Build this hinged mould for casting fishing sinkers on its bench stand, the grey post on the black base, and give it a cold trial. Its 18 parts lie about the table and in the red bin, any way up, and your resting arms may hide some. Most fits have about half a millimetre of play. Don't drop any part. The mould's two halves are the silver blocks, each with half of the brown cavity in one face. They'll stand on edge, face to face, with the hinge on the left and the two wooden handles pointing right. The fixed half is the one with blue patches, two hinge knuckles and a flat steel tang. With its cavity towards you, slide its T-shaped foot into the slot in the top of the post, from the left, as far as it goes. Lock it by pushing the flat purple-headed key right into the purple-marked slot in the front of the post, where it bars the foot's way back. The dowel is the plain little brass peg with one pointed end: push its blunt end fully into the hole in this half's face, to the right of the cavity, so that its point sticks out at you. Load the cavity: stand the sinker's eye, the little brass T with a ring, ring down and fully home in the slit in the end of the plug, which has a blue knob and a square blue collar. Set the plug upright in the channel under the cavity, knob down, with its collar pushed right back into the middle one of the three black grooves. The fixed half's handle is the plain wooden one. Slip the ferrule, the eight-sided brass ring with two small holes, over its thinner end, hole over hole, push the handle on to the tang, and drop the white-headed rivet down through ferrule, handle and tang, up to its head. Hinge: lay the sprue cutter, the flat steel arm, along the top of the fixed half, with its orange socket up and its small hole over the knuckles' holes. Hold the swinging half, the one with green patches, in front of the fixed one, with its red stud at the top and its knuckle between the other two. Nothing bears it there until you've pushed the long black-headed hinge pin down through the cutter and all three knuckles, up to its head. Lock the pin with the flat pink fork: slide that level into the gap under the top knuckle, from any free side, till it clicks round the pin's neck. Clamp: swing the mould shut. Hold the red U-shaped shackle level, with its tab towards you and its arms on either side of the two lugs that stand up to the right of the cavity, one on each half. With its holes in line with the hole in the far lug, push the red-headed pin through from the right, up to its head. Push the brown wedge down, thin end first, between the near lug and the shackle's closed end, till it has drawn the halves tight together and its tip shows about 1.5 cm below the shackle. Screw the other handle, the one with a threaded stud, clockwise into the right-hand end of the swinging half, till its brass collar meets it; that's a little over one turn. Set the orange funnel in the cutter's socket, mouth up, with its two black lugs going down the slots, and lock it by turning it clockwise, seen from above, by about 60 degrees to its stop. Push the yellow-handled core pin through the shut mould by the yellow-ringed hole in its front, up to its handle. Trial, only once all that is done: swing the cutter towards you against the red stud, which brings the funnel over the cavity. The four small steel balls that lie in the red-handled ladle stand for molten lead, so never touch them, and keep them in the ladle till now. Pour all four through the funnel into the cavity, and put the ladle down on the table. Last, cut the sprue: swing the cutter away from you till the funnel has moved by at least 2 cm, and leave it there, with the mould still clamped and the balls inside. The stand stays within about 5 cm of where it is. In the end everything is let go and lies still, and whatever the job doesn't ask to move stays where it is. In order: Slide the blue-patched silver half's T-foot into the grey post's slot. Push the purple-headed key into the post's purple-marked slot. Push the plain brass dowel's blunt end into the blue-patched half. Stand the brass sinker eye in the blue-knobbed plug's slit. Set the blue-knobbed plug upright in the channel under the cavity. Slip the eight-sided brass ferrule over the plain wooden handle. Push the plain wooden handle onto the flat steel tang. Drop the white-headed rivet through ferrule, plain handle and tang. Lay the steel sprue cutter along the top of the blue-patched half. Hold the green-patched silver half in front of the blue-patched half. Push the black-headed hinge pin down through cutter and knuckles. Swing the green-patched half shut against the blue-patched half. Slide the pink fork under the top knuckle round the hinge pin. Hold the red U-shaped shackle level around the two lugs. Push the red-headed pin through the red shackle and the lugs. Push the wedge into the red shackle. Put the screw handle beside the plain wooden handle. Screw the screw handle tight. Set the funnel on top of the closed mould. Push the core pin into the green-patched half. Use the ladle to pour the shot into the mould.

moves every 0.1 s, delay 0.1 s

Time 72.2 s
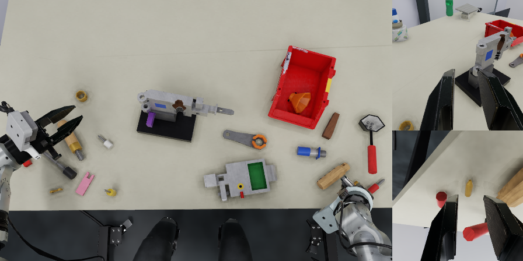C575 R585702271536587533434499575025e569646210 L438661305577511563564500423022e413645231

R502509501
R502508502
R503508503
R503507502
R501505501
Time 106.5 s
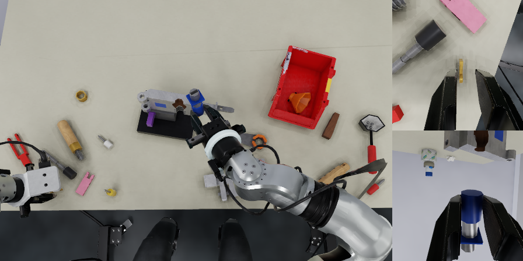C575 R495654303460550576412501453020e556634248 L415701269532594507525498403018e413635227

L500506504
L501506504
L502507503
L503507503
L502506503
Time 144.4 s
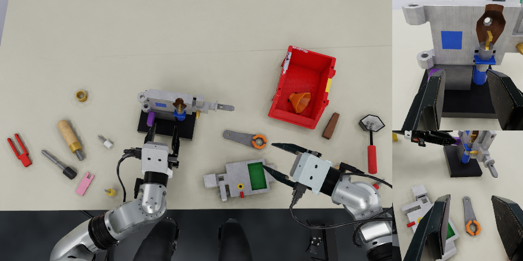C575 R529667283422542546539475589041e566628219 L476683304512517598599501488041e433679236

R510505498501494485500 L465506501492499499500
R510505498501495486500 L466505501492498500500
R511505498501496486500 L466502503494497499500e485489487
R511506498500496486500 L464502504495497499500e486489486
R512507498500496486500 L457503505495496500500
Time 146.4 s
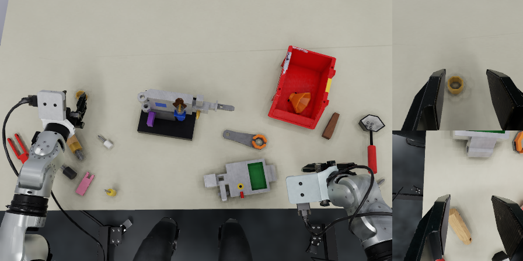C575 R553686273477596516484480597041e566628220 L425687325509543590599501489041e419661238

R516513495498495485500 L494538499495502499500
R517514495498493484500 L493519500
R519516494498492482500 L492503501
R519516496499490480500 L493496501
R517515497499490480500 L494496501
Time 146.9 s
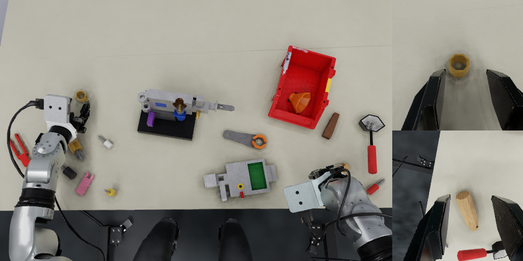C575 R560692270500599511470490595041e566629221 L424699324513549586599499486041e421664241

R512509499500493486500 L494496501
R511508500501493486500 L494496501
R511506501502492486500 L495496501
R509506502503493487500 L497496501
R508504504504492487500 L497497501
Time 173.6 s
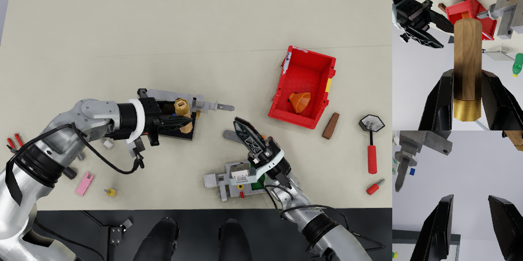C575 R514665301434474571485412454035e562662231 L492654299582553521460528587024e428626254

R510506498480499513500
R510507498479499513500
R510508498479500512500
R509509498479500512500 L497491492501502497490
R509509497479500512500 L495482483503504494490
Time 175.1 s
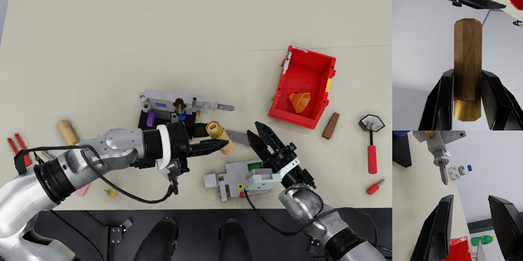C575 R524672299442502581529407523035e567651224 L510644286597520517476540589024e427632254

R508510494478501511500 L519488502488494480490
R508510493478501511500 L514491509487493481490
R508509493478501512500 L512493513486492482490
R508507492479501512500 L509496517486492483490
R508506492479501512500 L508499519485492484490
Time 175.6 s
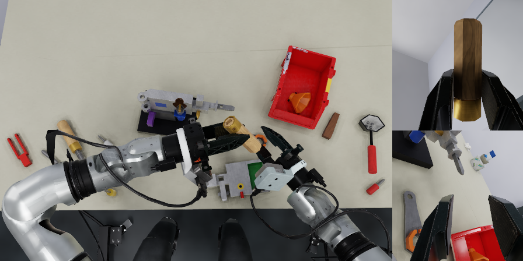C575 R527676297441517579544425549035e568646223 L518641289597498524482562576024e431639259

R508504492479502513500 L506504524485491484490
R508502493480502513500 L506508525485490485490
R507499492481501515500 L505513526484489486490
R506495492482500516500 L505516527484489487490
R506490493483501517500 L506522526484489487490
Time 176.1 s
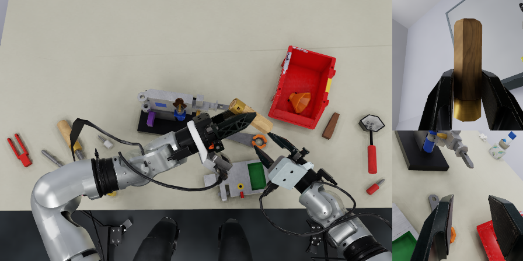C575 R528676294437525573558453567035e568641221 L521645299590485541488582556024e438649263

R507486494484501518500 L506526526484489488490
R506481495486501519500 L506530523484489489490
R505477496488501520500 L507532521484489490490
R505483498493501514500 L505521512490493493490
R505481499495501514500 L505522509490492494490
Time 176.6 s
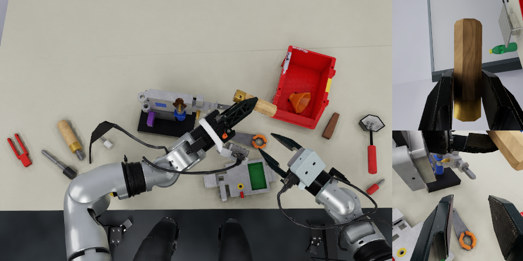C575 R529669291430521568566484573035e568635220 L524658310579486559493595532024e447660264

R506476499495500516500 L506527507489492494490
R507479500496501513500 L508525504489494495490
R506489501498502507500 L507522502491495496490
R505498500 L506520501492494497490
R504501500 L508522498491495497490
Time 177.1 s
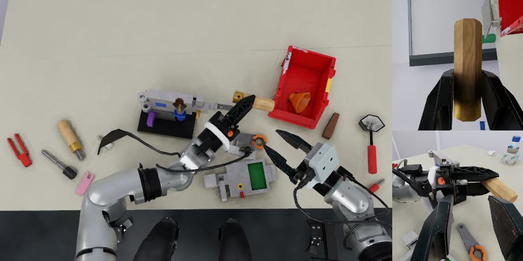C575 R530661291427510568568500573035e567632219 L525669314570492571496599516024e454666262

R504502500 L507518497493497497490e512513492
R503503500 L506512496495499498490e508510493
R503503500 L507508495497500499490
R502502499 L509504494499501499490
R502501500 L510506493498501499490
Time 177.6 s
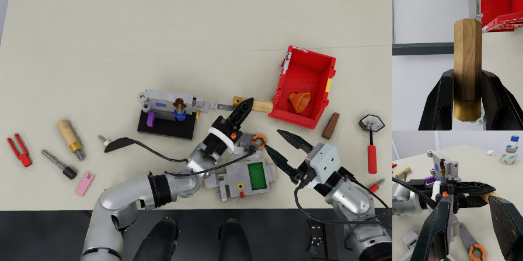C575 R530661291428511568569500573035e567631219 L526676315564497577498600505024e458670259

L508507493498500499490
L508508493497500499490
L508510492496500499490
L507509493497501500490
L507504493
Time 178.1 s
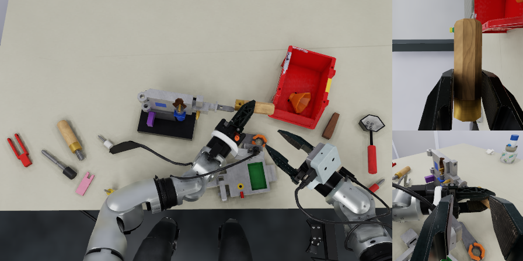C575 R531661291428511568569500573035e567631219 L527680315561500579499600501024e460672258

L507501493
L507500493
L507500493500503500490
L507500493500503499490
L506500494
L505499495
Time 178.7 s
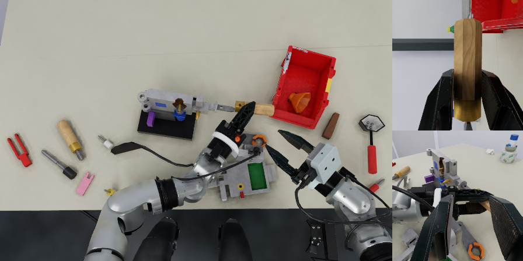C575 R531661291428512568569500573035e567631219 L527680315561501579499600500024e461672258

L504498496
L502499498
hold
hold
hold
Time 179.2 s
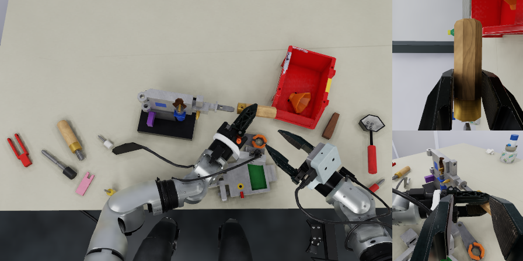C575 R531661291428512568569500573035e567631219 L528680314563500578499600500024e461672257

hold
L499500499500501501490
L499501498
L499501496500502501490
L499502496500502501490
L498501498
L496501500
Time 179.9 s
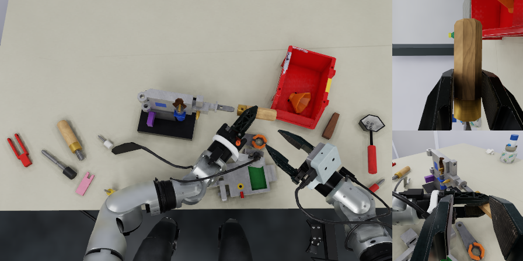C575 R531661291428512568569500573035e567631219 L528680312564500577499600501024e460672257

L497500500
L496500501
L496501501
L496501501
L496501501
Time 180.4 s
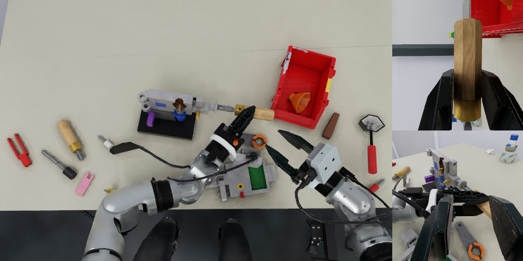C575 R531661291428512568569500573035e567631219 L527680312565500576498600501024e458672258

L496500501
L496500501
L496499501
L497500501
L498500501
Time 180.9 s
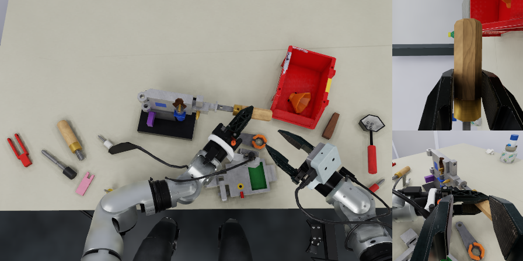C575 R531661291428511568569500573035e567631219 L526681312565500576498600501024e457672258

L498500502
L498500502
L498500502
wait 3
L497500500499500501490
L494500500
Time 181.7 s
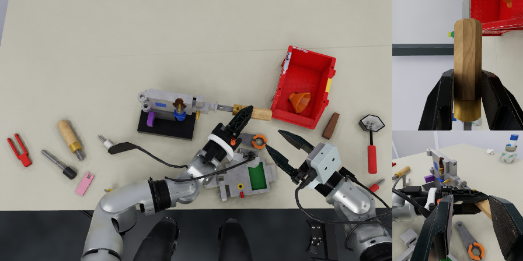C575 R531661291428511568569500573035e567631219 L526681313565500576498600501024e457672258

L496499499499501500490
L496499500
L494500500
L495500500
L495500500
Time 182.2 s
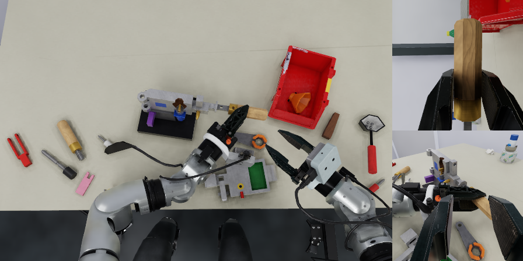C575 R531661291428511568569500573035e567631219 L523681313565502576497600500024e455672258

L494500500
L495499499
L494499500
L494500500
L495500500
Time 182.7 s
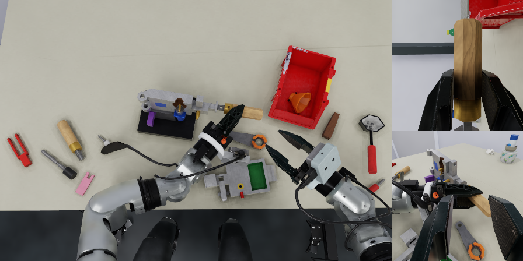C575 R531661291428511568569500573035e567631219 L520680313565502576497600500024e452672258

L495500500
L493500500
L494500500
L496500500
L496500500
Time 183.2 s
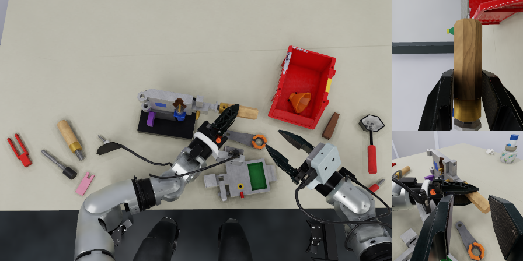C575 R531661291428511568569500573035e567631219 L518680313566501575497600500024e450671257

L495500500
L495500501
L496500501
L496500501
L497500501
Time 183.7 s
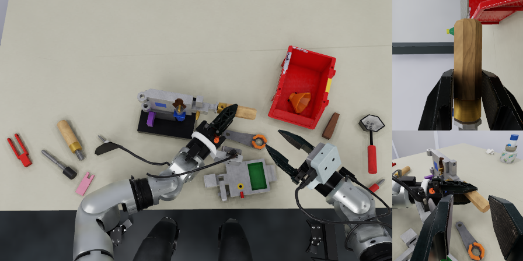C575 R531661291428511568569500573035e567631219 L517680313566502575498600500024e449671257

L498500501
hold
L498500501
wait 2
L499500500500500500514
L499500501500500500512
L499500500500500500509
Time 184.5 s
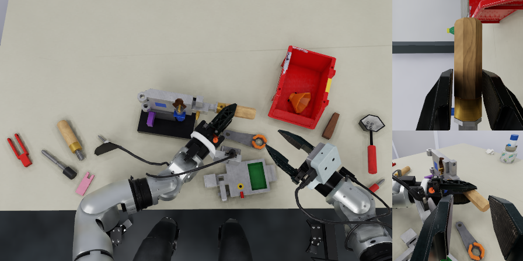C575 R531661291428511568569500573035e567631219 L517680314566501575498600500026e449671257

L502500499
L502500499
L502500499
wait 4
L495500494
L490501488
L487500483
L487499482
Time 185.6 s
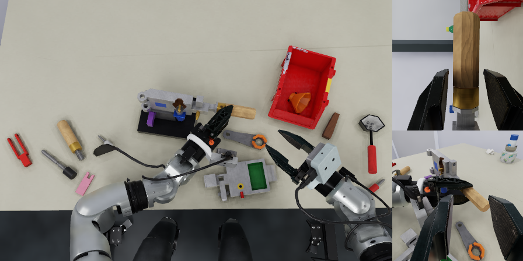C575 R531661291428511568569500573035e567631219 L514681312566502575498600499035e445671256

L485495482497500504500
L483492483492500508500
L486490488488501512500
L492488492486502513500
L491492494484501514500
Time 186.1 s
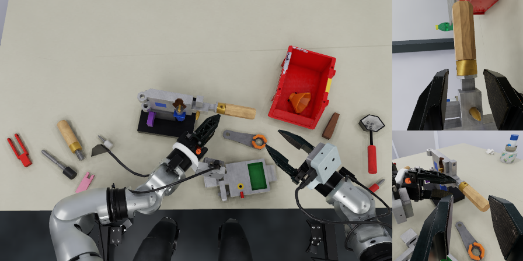C575 R531661291428511568569500573035e567631219 L507679306565516574487599490035e437667255

L487496494483500515500
L481502492484500516500
L477506490484500516500
L472510488484500516500
L470512486484500516500
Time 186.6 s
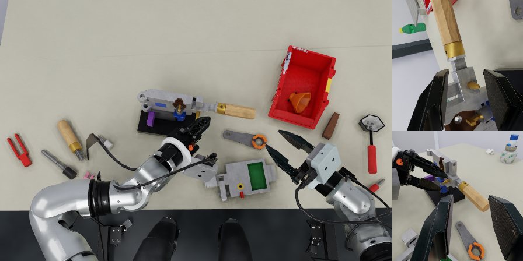C575 R531661291428511568569500573035e567631219 L501678304559545567466589470035e433657258

L466513484484499516500
L464513483484499515500
L476509488489499510500
L476508488489499509500
L472509485488499510500
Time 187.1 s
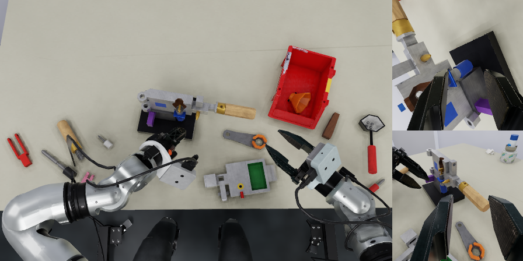C575 R531661291428511568569500573035e567631219 L486684297544572554446569451035e425648253

L471507487489498509500
L472507485488499509500
L469508483487498509500
L472506486489498508500
L471506487487497508500
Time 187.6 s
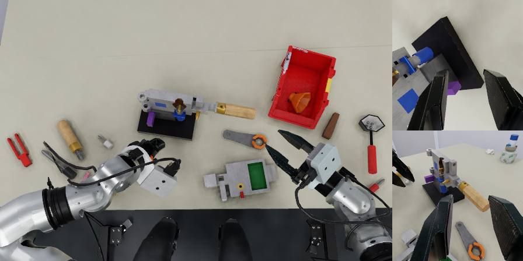C575 R531661291428511568569500573035e567631219 L473687291531586541438551440035e420643248

L467507486485497509500
L470505491488496508500
L469506496487497507500
L464507501485496508500
L460509510484495508500
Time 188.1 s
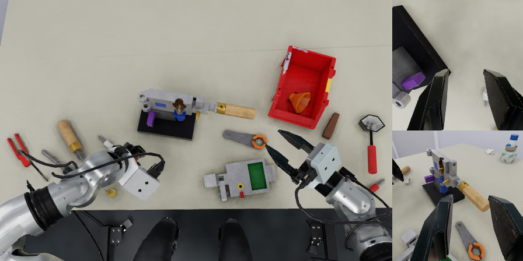C575 R531661291428511568569500573035e567631219 L461690287519595524434531432035e418640245

L466510515487496507500
L478507513492497504500
L480506512493497504500
L481506511494498504500
L482506512494498504500
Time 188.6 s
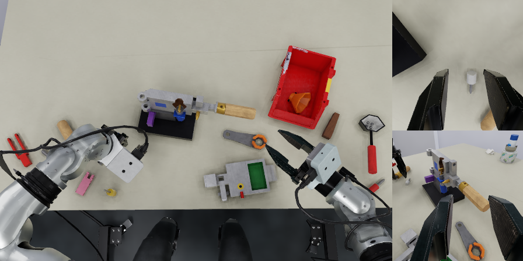C575 R531661291428511568569500573035e567631219 L451694292510599510434514426035e421641248

L484504508497498503500
L486503507497498503500
L486502506498498503500
L487502506497498503500
L488501506498498503500
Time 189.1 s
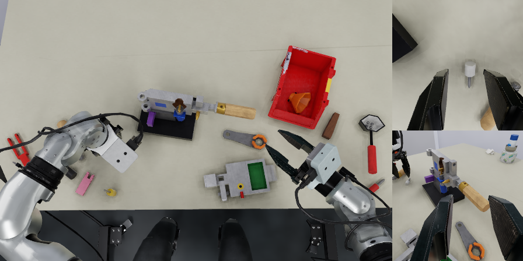C575 R531661291428511568569500573035e567631219 L447696295506600504433507426035e423642252

L488501505498498503500
L488501505498498503500
L489501504498498503500
L492500503
L494499502
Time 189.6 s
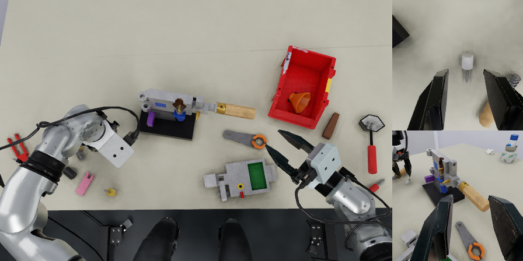C575 R531661291428511568569500573035e567631219 L444697297503600501433502425035e425643254

L496499502
L496499502
L497499501
L498499500
hold
